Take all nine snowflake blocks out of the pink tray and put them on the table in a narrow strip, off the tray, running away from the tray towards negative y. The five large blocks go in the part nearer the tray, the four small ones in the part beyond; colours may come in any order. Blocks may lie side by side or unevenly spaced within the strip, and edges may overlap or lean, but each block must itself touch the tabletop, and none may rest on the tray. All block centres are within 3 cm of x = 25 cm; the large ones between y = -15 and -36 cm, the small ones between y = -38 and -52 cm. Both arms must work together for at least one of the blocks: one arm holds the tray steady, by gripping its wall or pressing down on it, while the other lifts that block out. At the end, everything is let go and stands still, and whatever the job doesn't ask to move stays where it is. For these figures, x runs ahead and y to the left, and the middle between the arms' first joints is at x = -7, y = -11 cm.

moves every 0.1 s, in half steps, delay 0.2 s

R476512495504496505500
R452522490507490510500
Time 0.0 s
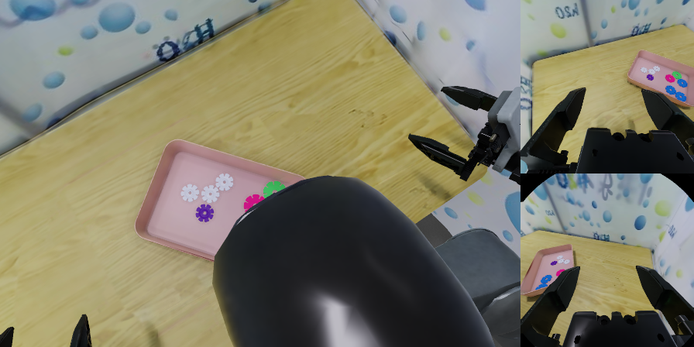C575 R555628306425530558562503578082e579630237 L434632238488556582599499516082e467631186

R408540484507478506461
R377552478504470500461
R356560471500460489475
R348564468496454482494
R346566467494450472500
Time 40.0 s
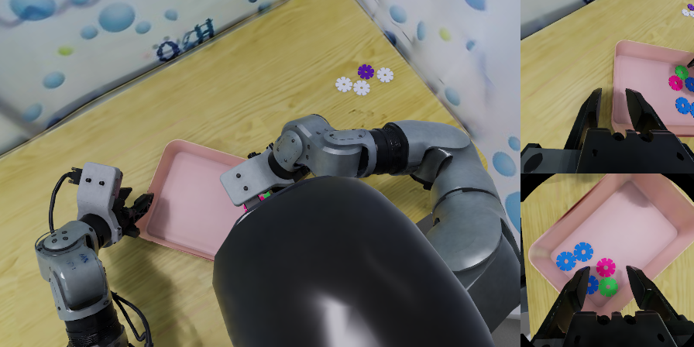C575 R495668284463590478452502588052e554624290 L450663286530571564595484473034e454636220

R496502500
R496498500
R494498501
R493498499
R496498500
hold
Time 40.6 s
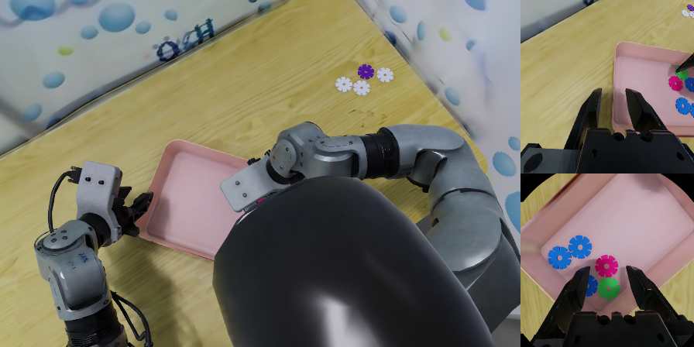C575 R495670284465591479451501587052e554625290 L449663286530571564595485473034e454636220

hold
hold
hold
hold
R504512498 L502514499500502500500
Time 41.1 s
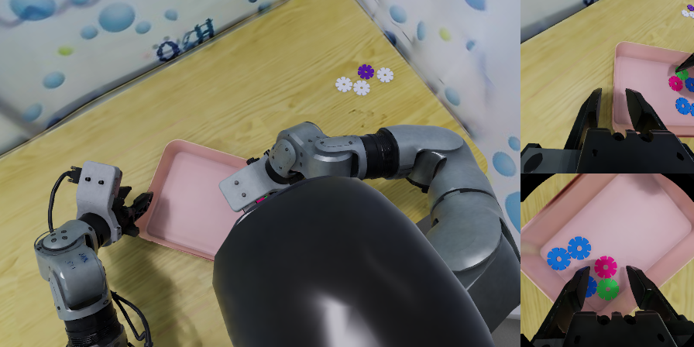C575 R495670284464591479451501587052e554625289 L449663286530571564595485473034e454636220

R509522496 L503528497500506500500
R509528496 L505540496500506500500
R508528499 L507542495
R506526499 L507532497
R504524498 L505522498
R501516497 L505514498497502499466
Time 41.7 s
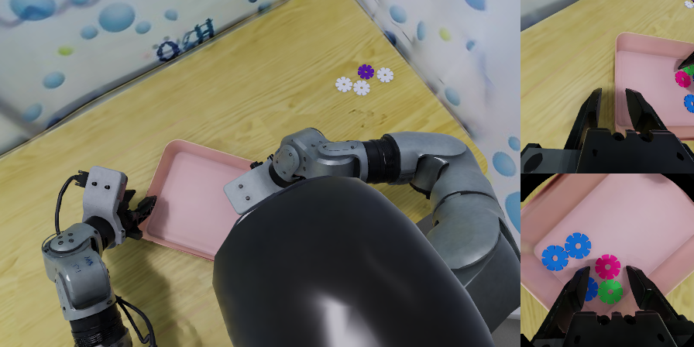C575 R496675284464591480452501588052e555627288 L450669286531571564594486470034e455637219

R504508498 L505510498497502499466
R504506498 L504508498497500499481
R504506498 L502504499
R505506498 L502504499
R505506498 L502504499
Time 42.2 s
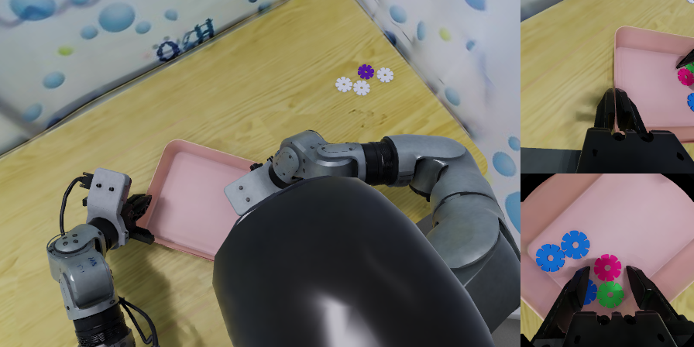C575 R496676284463591479451500587052e555627287 L451670286532571563594485469003e456638219

R505506498 L502504499
R505506498 L502504499
R505504498
R504504498
R505506498498500496481
R505506498499500498481
R500506500499502498490
R494504501499502498495
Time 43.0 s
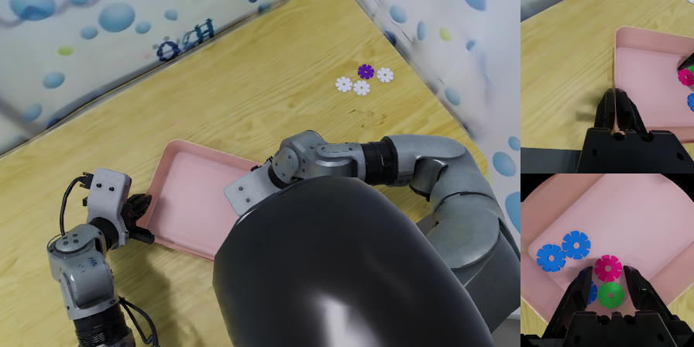C575 R496676283463591479451500587039e555627288 L451670286532571563594485469003e456638219

R496472502499502498495
R500440500499502498495
R519398522498516501505
R535378550498534501500
R566410591498552501500
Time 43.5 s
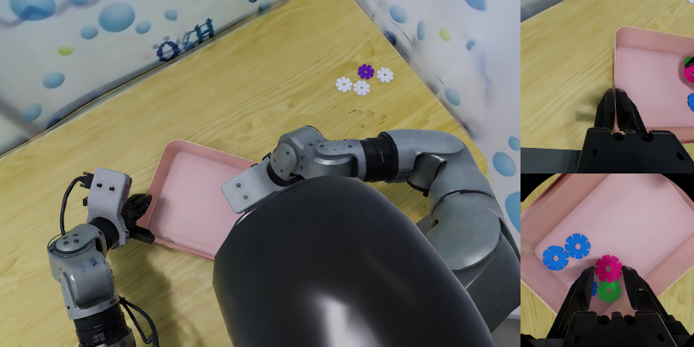C575 R496668285464591481454500589039e556624289 L451670286532571563594485469003e456638219

R580446613497558503500
R591476633498564505500
R587482643501566506500
R587498643502566505500
R590514644502564505500
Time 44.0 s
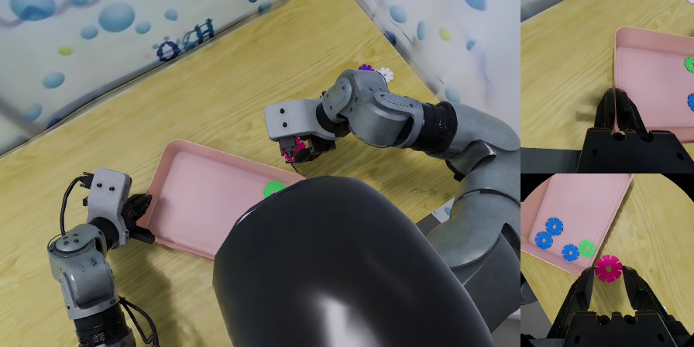C575 R515658310461592497498502600039e566618289 L451670286532571563594485469003e456638219

R569556607504554505500
R547588573505544502500
R522582534503524501500
R512558523504512500500
R506526515
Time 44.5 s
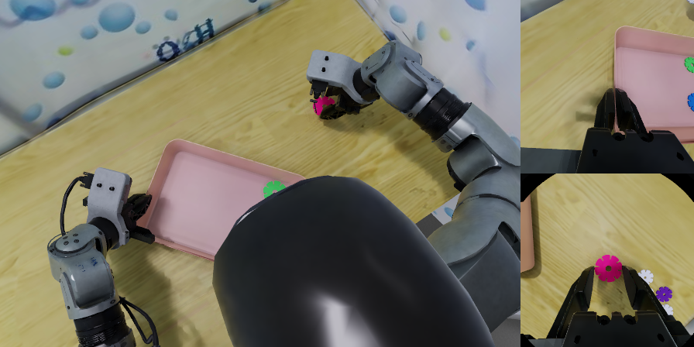C575 R528672329461592511534503594039e568621287 L451670286532571563594485469003e456638219

R503510507
R502498505503498501514 L501504497
R500498504503498501514
R500496504503500501508
R500496504
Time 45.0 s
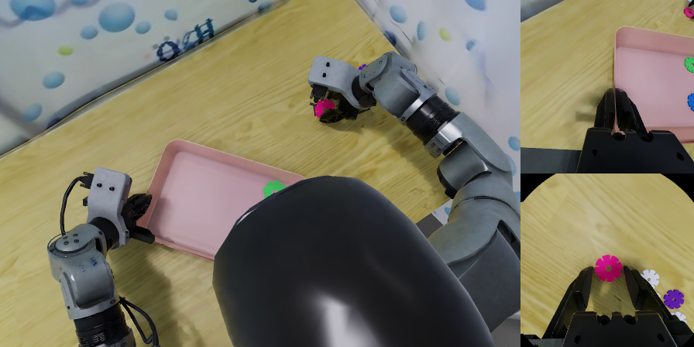C575 R528676330461591513536502593051e566624286 L451670286532571563594485469003e456638219

R499496503
R499496503
R499496503
hold
hold
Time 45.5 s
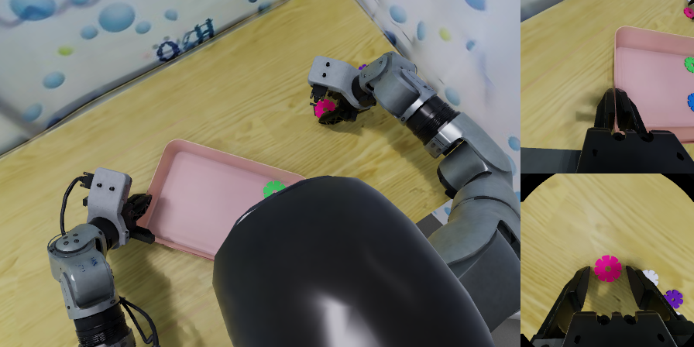C575 R528676330461591514536501593052e567624286 L451670286532571563594485469003e456638219

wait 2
R500470500501498502500
R499440498
R472422451506488524507
R443418405509478546507
R418430372510466548500
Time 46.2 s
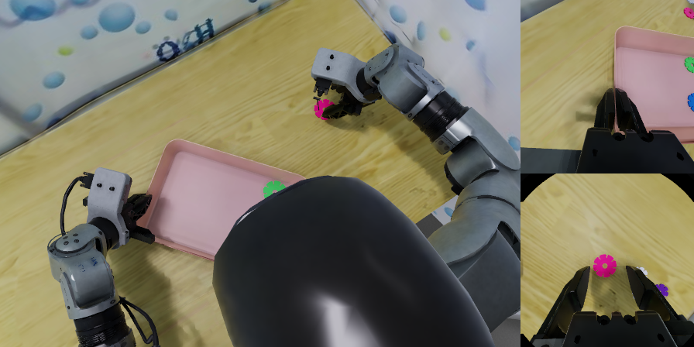C575 R529669328459590515534500594055e570623284 L451670286532571563594485469003e456638219

R404438372512462538500
R402458357507458525491
R408470350502456519491
R413484342499454512495
R415492336494454507500
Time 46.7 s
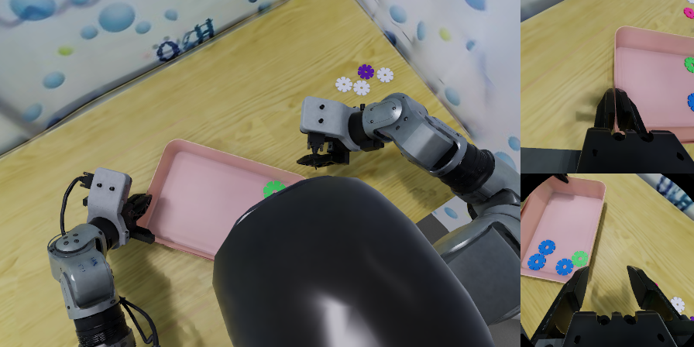C575 R510657299434575505507500600050e574628274 L451670286532571563594485469003e456638219

R427528353497460493500
R440568369498464477500
R471588419502476469500
R496590456502484469500
R508560483502492479500
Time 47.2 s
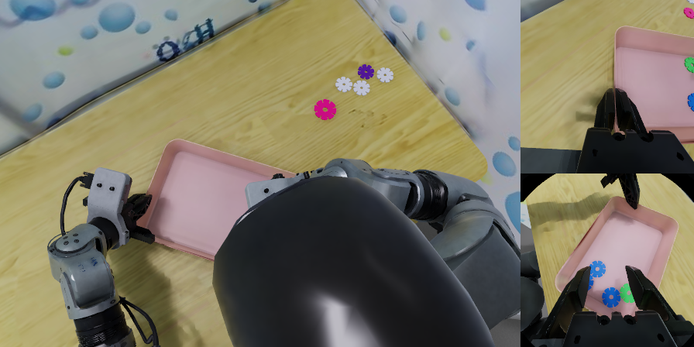C575 R493663272438577486479500598050e563634276 L451670286532571563594485469003e456638219

R500526485499494494500
R496506486
R497502488
R499504487
R499504487
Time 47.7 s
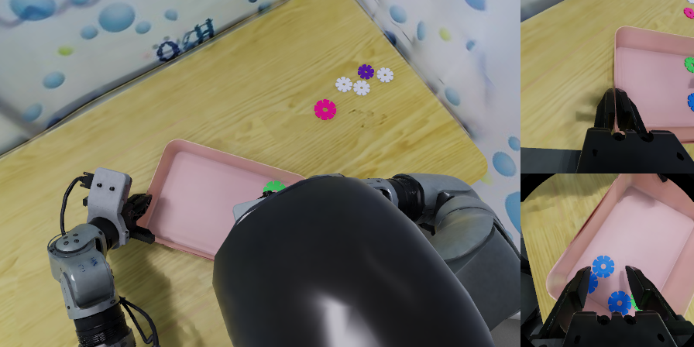C575 R495670271445583486477501597050e559635277 L451670286532571563594485469003e456638219

R499504492
R500502496
hold
hold
hold
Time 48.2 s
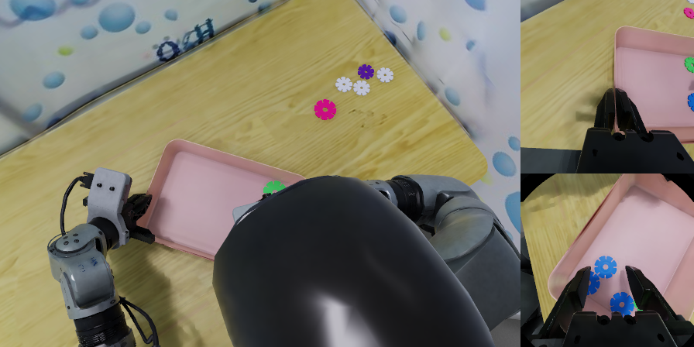C575 R495670270446583485476502597050e560636276 L451670286532571563594485469003e456638219

hold
R499518494500508500500
R500536491500516500500
R500538496502514499500
R499528503502506499500
R499514503
R500508500
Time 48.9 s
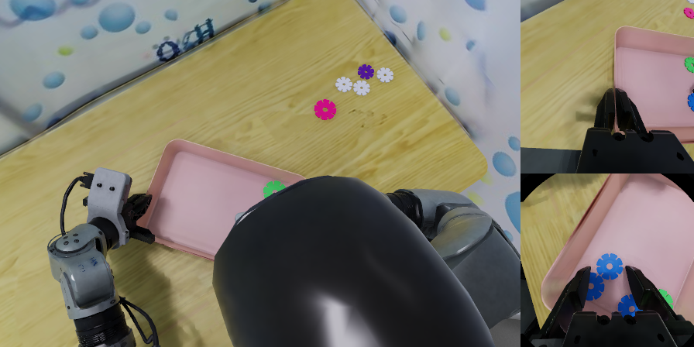C575 R495676269445583489483502598050e561637272 L451670286532571563594485469003e456638219

R504506500
R504506498
R505506498
R506506499
R505506498
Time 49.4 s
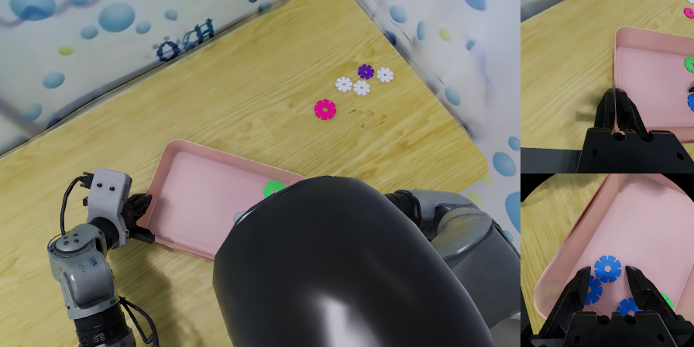C575 R494676269444582489482501598050e561638272 L451670286532571563594485469003e456638219

R505506498
R504504498
R504504498499500498484
R504506498499500498484
R500504496499500498491
R495504498498500496494
R498478501498500496494
R503450501498500496494
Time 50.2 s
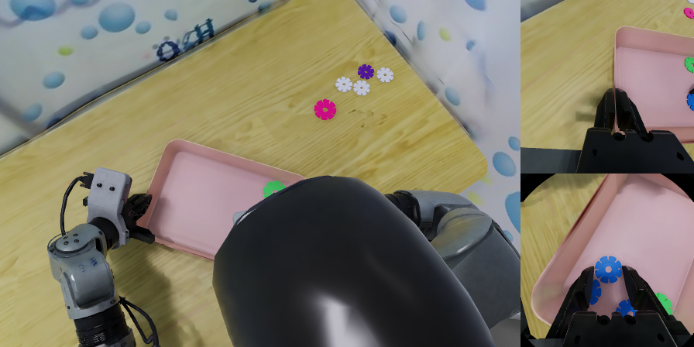C575 R493676269444582490483500599040e561638272 L451670286532571563594485469003e456638219

R509408516495508519504
R513380534494516542500
R528406579498524540500
R535436620503528531500
R547474646505532517500
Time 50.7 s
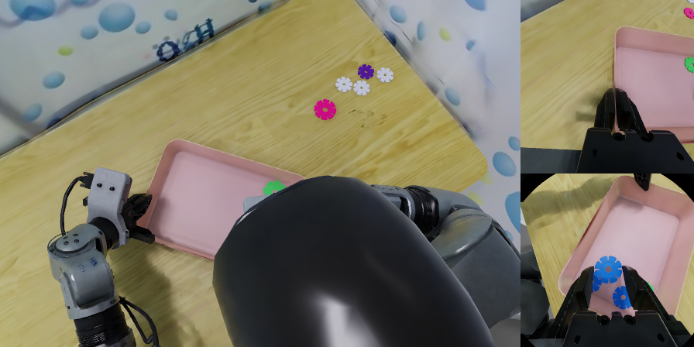C575 R497661274434574491491504600040e564636271 L451670286532571563594485469003e456638219

R549490651505534511500
R552500652505536507500
R556504652504536505500
R560514651502536495500
R560518651501534488500
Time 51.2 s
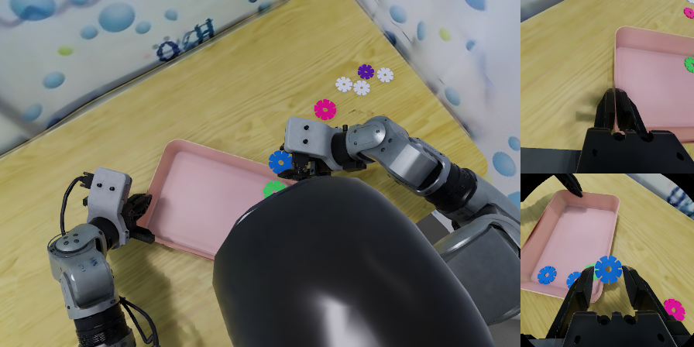C575 R509662305430571510517503598040e572632272 L451670286532571563594485469003e456638219

R547542617496526476500
R540566585492522466500
R525566542492510473500
R515554520498506486500
R505522511
